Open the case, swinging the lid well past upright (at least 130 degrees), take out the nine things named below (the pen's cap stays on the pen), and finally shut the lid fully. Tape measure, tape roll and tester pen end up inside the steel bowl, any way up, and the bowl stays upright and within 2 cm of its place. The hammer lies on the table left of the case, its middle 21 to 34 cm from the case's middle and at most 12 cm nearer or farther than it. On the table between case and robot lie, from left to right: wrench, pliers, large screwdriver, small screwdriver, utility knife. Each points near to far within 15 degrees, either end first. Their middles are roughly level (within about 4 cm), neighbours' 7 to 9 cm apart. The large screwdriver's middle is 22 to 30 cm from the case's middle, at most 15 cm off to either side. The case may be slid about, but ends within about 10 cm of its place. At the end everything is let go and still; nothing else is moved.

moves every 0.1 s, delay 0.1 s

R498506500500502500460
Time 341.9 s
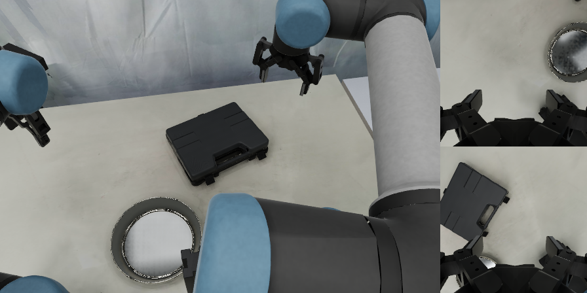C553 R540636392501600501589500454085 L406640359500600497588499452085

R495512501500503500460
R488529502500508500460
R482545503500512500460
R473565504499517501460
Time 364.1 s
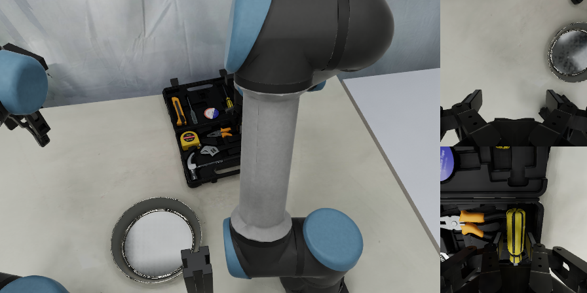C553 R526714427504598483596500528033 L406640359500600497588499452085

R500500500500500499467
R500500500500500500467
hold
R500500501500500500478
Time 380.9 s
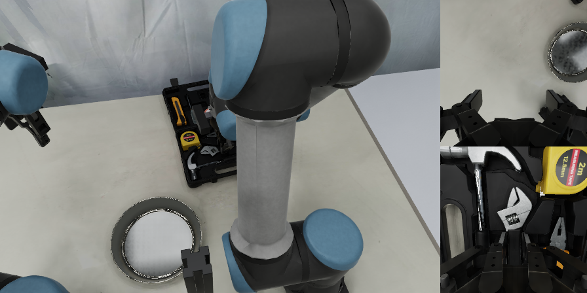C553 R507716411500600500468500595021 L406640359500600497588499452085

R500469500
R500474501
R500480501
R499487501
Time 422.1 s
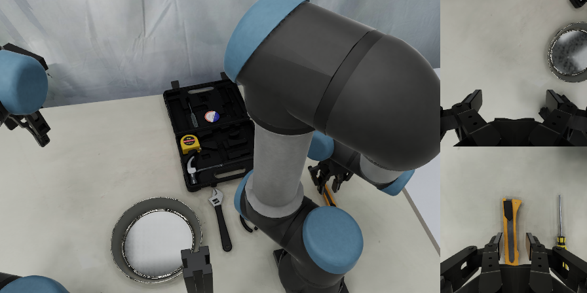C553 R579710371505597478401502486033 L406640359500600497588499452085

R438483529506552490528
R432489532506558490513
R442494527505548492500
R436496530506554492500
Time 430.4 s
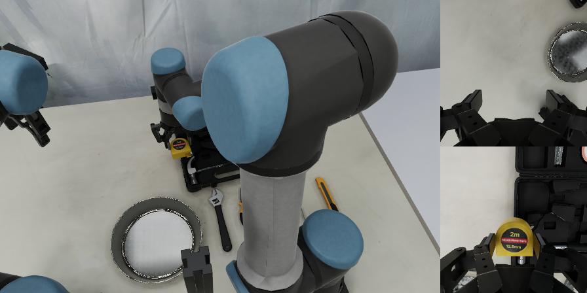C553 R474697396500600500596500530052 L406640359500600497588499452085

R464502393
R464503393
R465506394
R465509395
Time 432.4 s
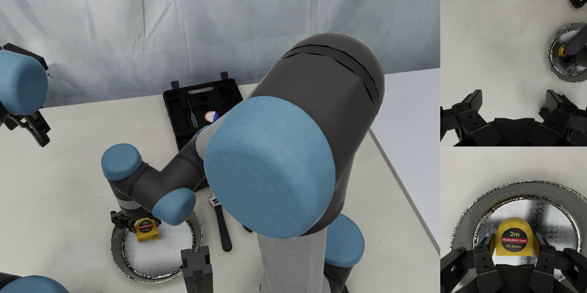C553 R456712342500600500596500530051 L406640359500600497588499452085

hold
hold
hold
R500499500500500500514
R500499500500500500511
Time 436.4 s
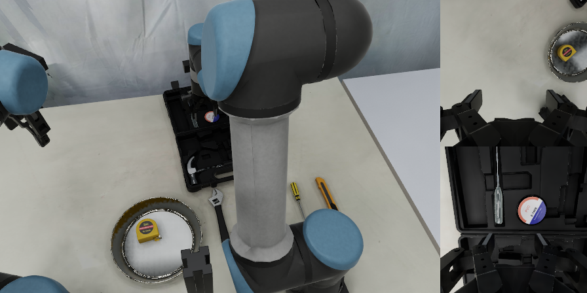C553 R494703434500600500596500528055 L406640359500600497588499452085

R513504524
R508503513
R504503506
R503503503
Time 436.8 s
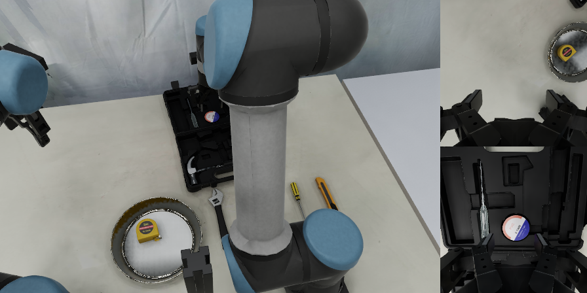C553 R497703441500600500596500528055 L406640359500600497588499452085

R502503501
R501502500
hold
hold
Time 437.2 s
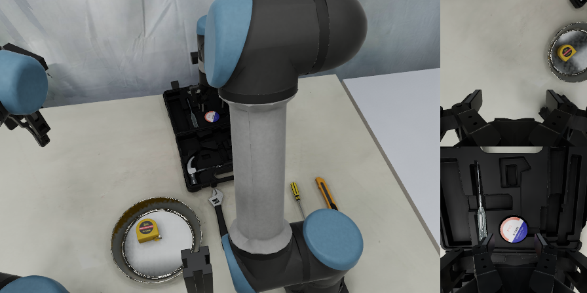C553 R498704442500600500596500528055 L406640359500600497588499452085

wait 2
R499508498
R499516498
R499524498
R498529498
R498529498
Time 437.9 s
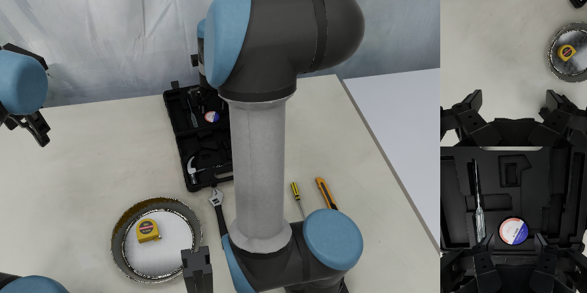C553 R498707442500600500596500528055 L406640359500600497588499452085

R498527498
R499520498
R499513498
R499508499
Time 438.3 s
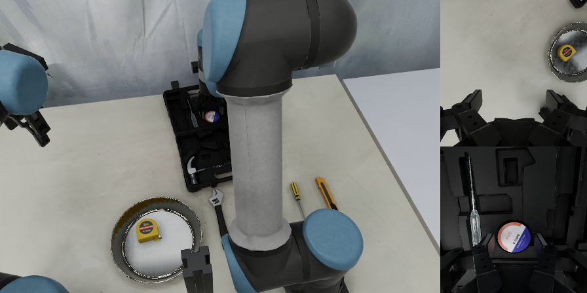C553 R498713442500600500596500528055 L406640359500600497588499452085

R499504499
R499502499
R499501499
hold
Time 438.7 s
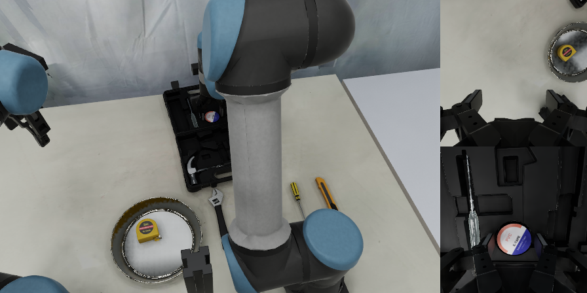C553 R498714442500600500596500528055 L406640359500600497588499452085

hold
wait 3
R500500500500501500460
R500500500500501500460
R500500500500501500460
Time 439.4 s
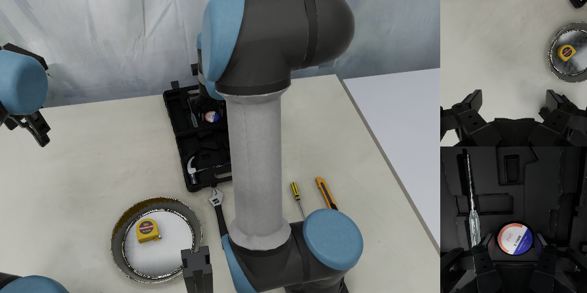C553 R497714442500600500596500528055 L406640359500600497588499452085

hold
R500500500500500500460
R500500500500500500460
R500500500500500500460
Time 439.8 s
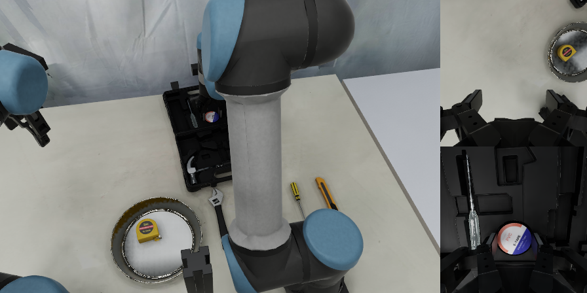C553 R497714442500600500596500527047 L406640359500600497588499452085

R500495500
R500490500
R500478499
R500466500
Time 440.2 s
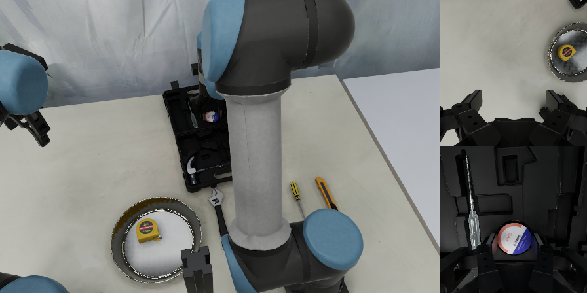C553 R497714441500600500596500527047 L406640359500600497588499452085

R496459490
R492455480
R484463456
R477472435
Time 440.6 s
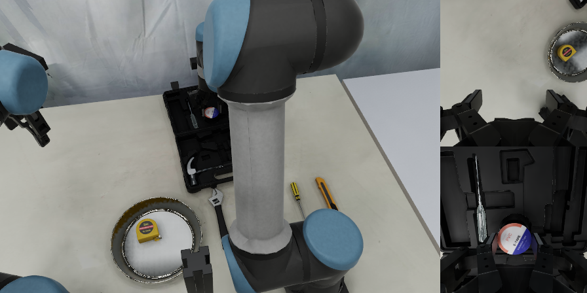C553 R497706439500600499596500527047 L406640359500600497588499452085

R471483416
R468490404
R466495398
R465497395
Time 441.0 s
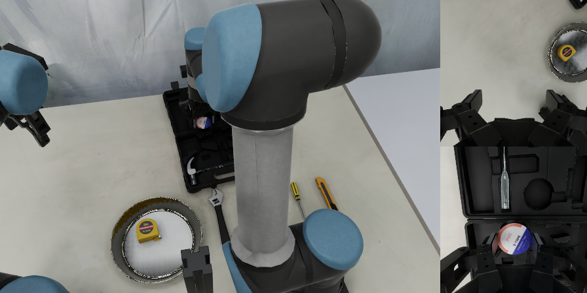C553 R490701421500600499596500527047 L406640359500600497588499452085

R464499394
R464499393
R464500393
R465500392
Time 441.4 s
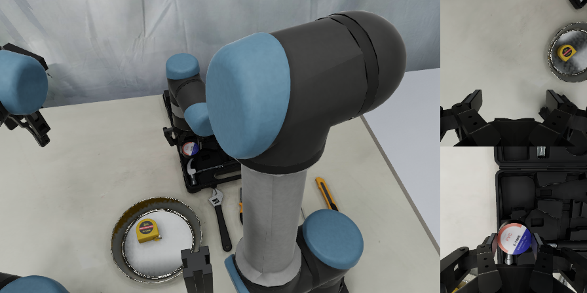C553 R482701395500600499596500527047 L406640359500600497588499452085

R465500392
R465500392
R465500392
R465500393
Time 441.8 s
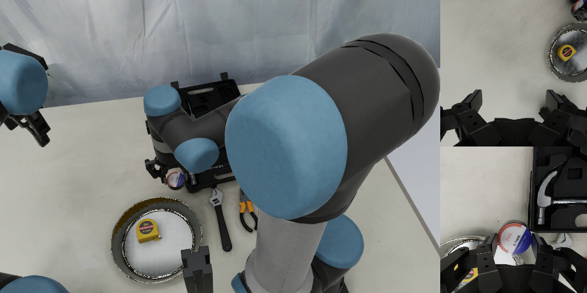C553 R473701369500600499596500527047 L406640359500600497588499452085

R465503394
R465506395
R470517410
R475527424
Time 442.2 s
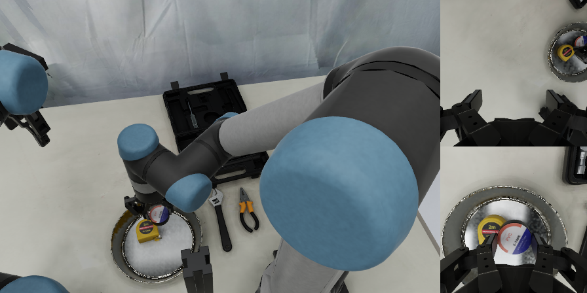C553 R465702343500600500596500527047 L406640359500600497588499452085

R484534448
R490537467
R495533482
R498529492
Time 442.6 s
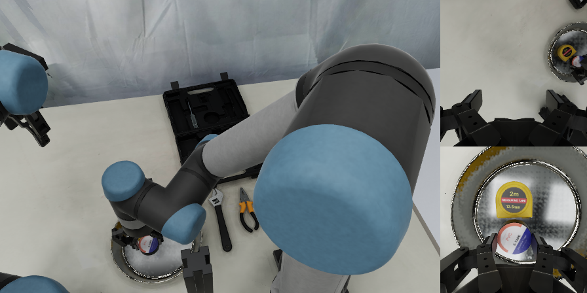C553 R460709328500600500596500527047 L406640359500600497588499452085

R499520497
R500513499
R500507500
R500503500
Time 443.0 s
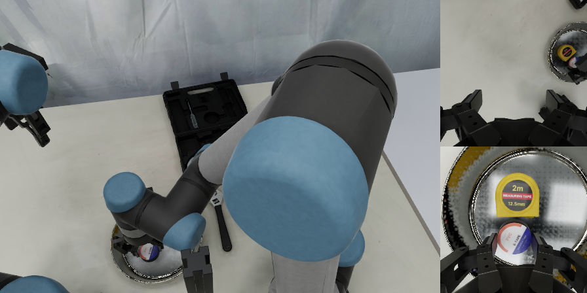C553 R460715327500600500596500527047 L406640359500600497588499452085

hold
hold
hold
R500500500500500500514
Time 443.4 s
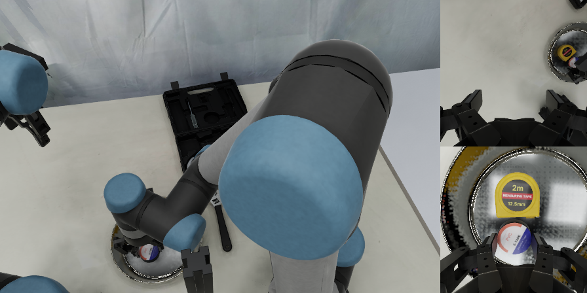C553 R460715327500600500596500527047 L406640359500600497588499452085

R500500500500500500510
R500500500500500500510
R500500500500500500510
R500500500500500500505
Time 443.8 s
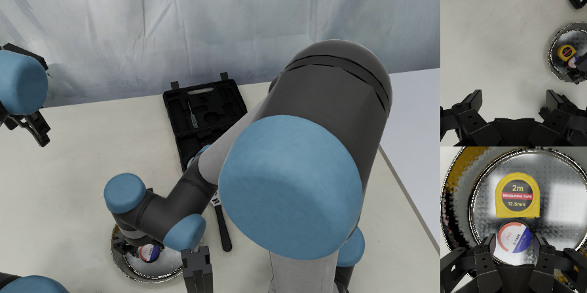C553 R460716327500600500596500527054 L406640359500600497588499452085

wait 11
R500493500
R500487500
R501474505
R501463511
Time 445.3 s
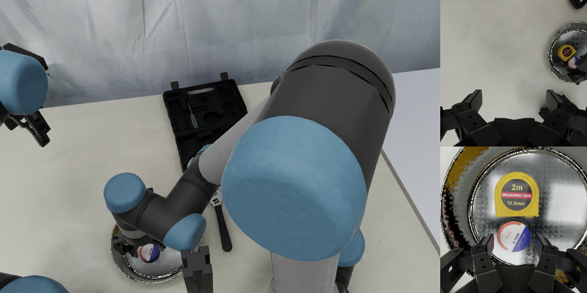C553 R460715327500600500596500527057 L406640359500600497588499452085

R504461533500500500460
R507463554501500500460
R511473577501500500460
R515482593
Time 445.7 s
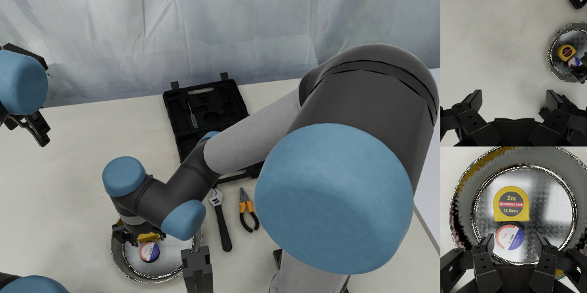C553 R461707333501600500596500527048 L406640359500600497588499452085

R517489604500500501474
R519493610500500501488
R520496613
R520498614
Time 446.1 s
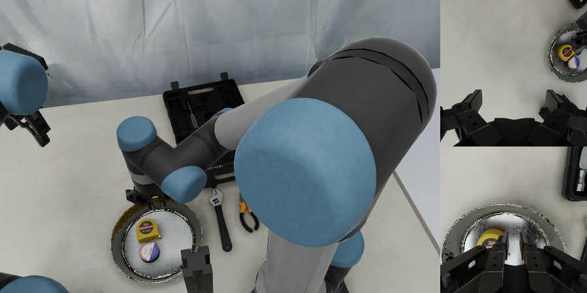C553 R464704356500600500596500527016 L406640359500600497588499452085

R521499614
R521499614
R521499614
R521499615
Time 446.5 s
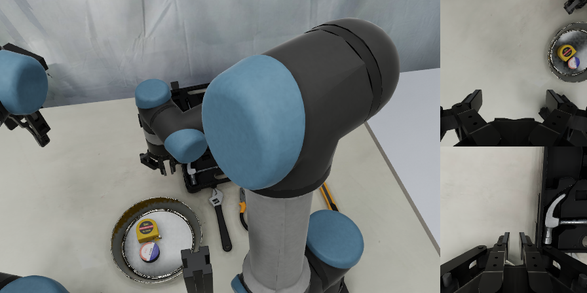C553 R469703383500600500596500527015 L406640359500600497588499452085

R521500615
R521500615
R521500615
R521500614
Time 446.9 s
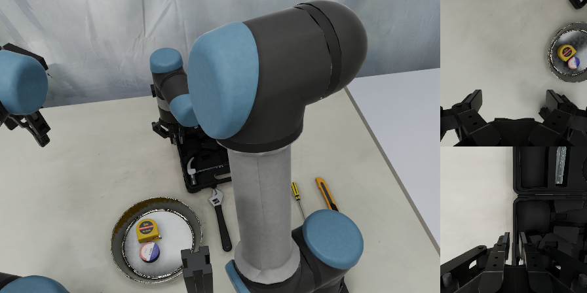C553 R473704410500600500596500527015 L406640359500600497588499452085

R520500607
R519500599
R516500580
R513500562
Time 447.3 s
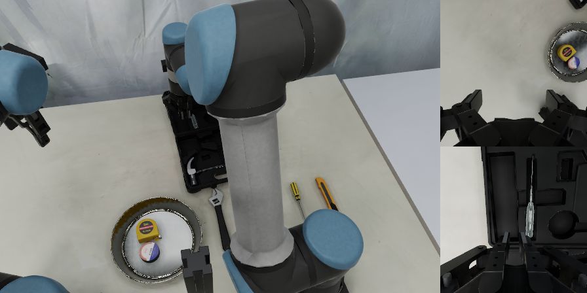C553 R477704436500600500596500527015 L406640359500600497588499452085

R509499541
R506499525
R503499514
R502499508
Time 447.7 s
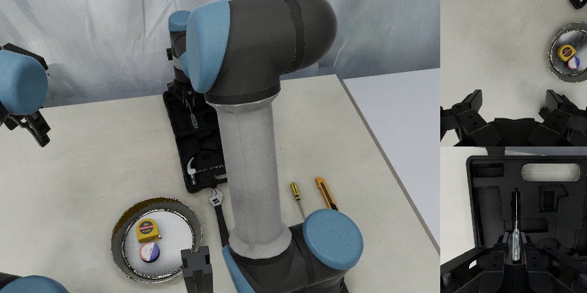C553 R479704447500600500596500527015 L406640359500600497588499452085

R502499505
R501500503
hold
hold
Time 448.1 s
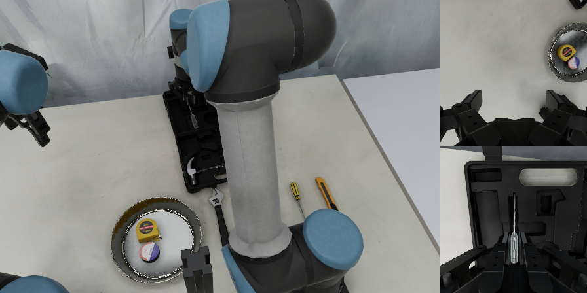C553 R480704449500600500596500527015 L406640359500600497588499452085

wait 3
R500505498
R500510498
R500520497
R500530496
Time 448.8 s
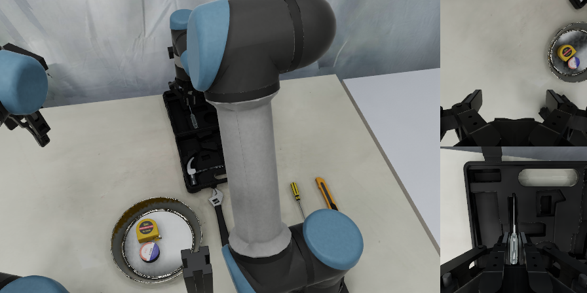C553 R480704449500600500596500527015 L406640359500600497588499452085

R500531496
R500529497
R500525497
R499521498
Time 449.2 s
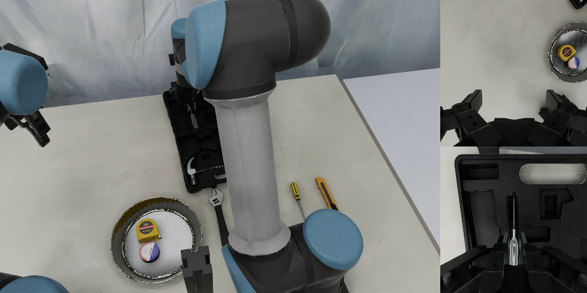C553 R480711448500600500596500527015 L406640359500600497588499452085

R499515498
R499510498
R499506498
R499504498
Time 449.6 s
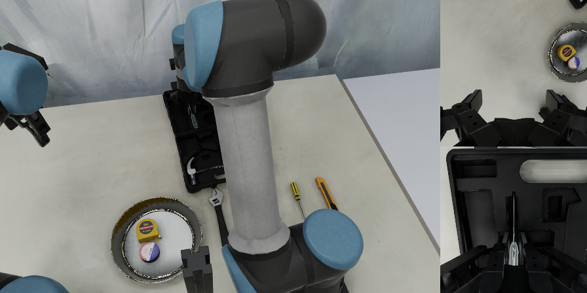C553 R480715448500600500596500527015 L406640359500600497588499452085

R499502498
hold
hold
hold
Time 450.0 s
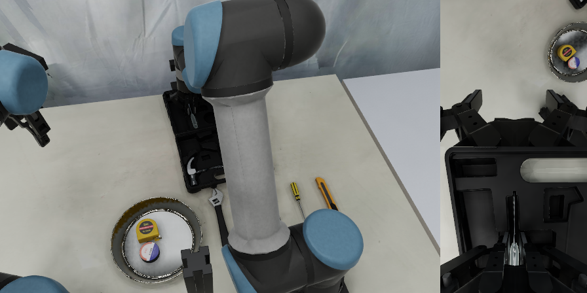C553 R480716448500600500596500527015 L406640359500600497588499452085

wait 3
R501500500500500499485
R501500500500500499485
R501500500500500500485
hold
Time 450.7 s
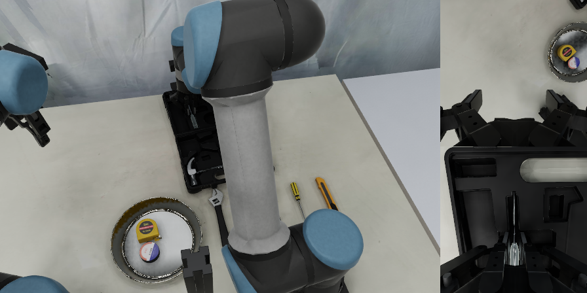C553 R480716448500600500596500527011 L406640359500600497588499452085

R500500501500500500492
R500500501500500500492
R500495501500500500492
R500490501
R500477501
R500465501
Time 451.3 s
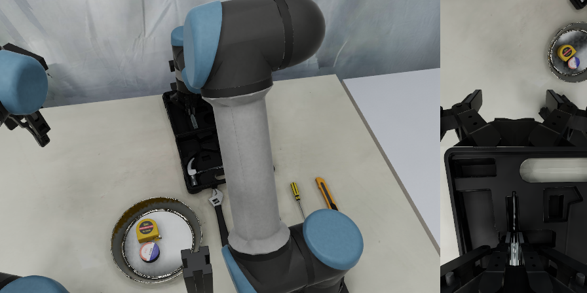C553 R480715447500600499596500527008 L406640359500600497588499452085

R499458490
R498455478
R496463453
R494472430
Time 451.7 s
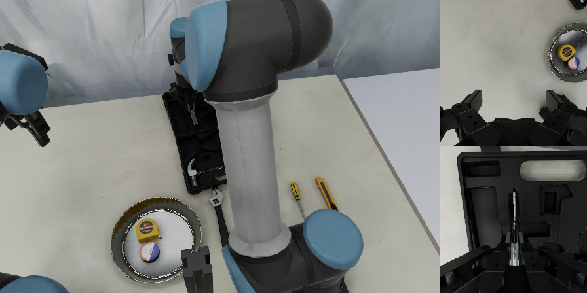C553 R480707445501600499596500527008 L406640359500600497588499452085

R493483411
R492490399
R491495392
R491497389
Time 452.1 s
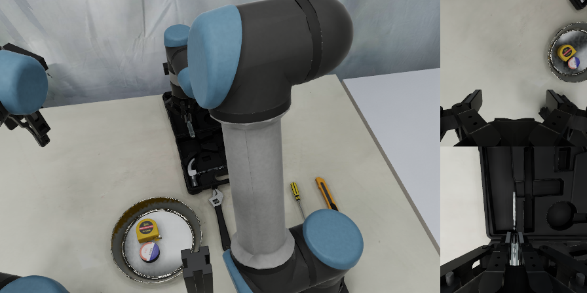C553 R479703425501600499596500527008 L406640359500600497588499452085

R491499387
R492499387
R492500386
R492500386
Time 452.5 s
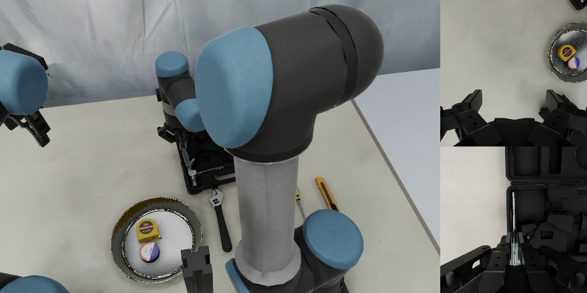C553 R477703398501600499596500527008 L406640359500600497588499452085

R492500386
R492500386
R492503388
R492506389
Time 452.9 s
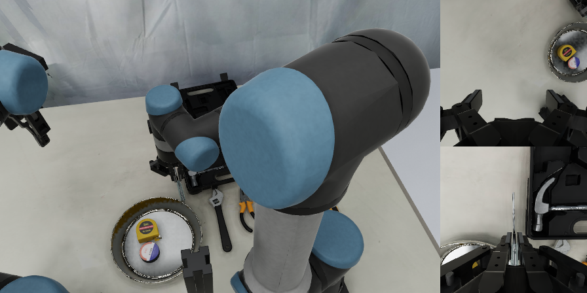C553 R475703370501600499596499527008 L406640359500600497588499452085

R493517404
R495526420
R496533445
R498536466
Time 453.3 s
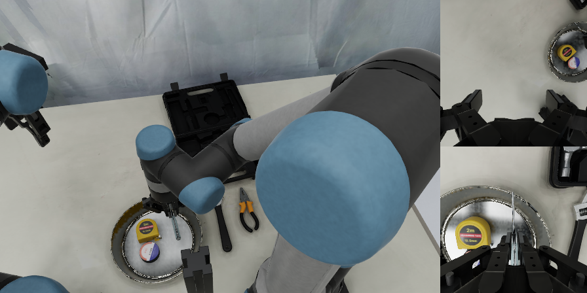C553 R474707347501600499596499527008 L406640359500600497588499452085

R499533481
R499528491
R499520496
R499512498
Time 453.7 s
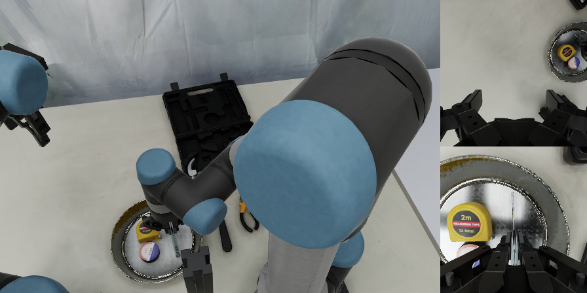C553 R473715340501600500596499527008 L406640359500600497588499452085

R499507499
R499503499
hold
hold
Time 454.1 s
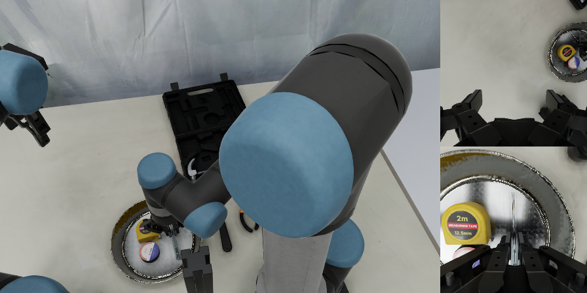C553 R473717340501600500596499527008 L406640359500600497588499452085

hold
hold
hold
hold
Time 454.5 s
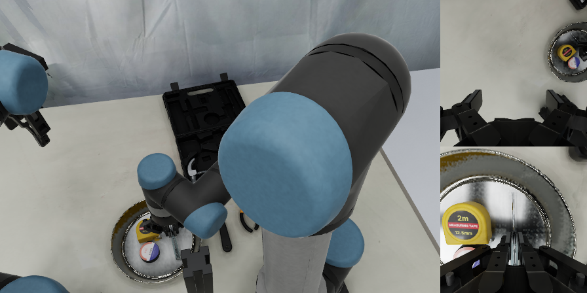C553 R473717340500600500596500527008 L406640359500600497588499452085

hold
R500500500500500500522
R500500500500500500522
R500500500500500500522
R500500500500500500522
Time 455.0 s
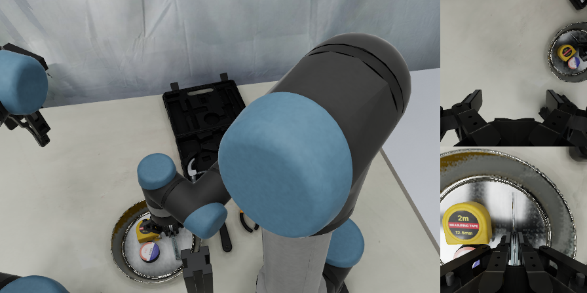C553 R473717340500600500596500527014 L406640359500600497588499452085

R500500500500500500511
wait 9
R500492500
R500485500
R503470504500498500500
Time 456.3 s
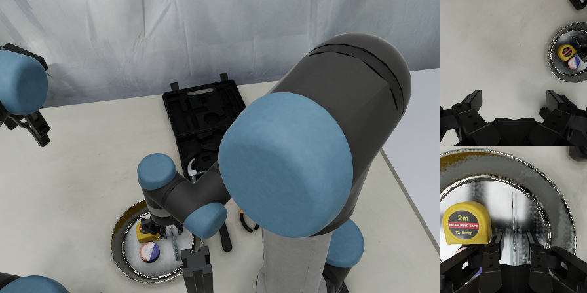C553 R473717340500600500596500527030 L406640359500600497588499452085

R506456508501495500500
R521455524501484500500
R536457539501473500500
R553469556500460500500
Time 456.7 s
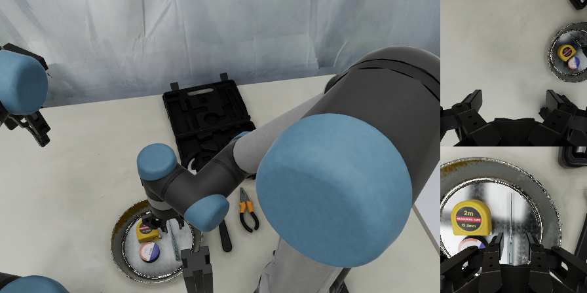C553 R475709342501600500595500532030 L406640359500600497588499452085

R567480569500450500500
R576490577500444500500
R582496581500440500500
R586499585500437500500
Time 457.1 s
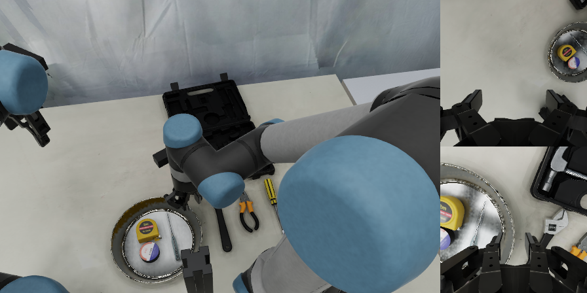C553 R488703356500600500578500563030 L406640359500600497588499452085

R591501589500434500500
R596501593500430500500
R600502597500427500500
R599502596500428500500
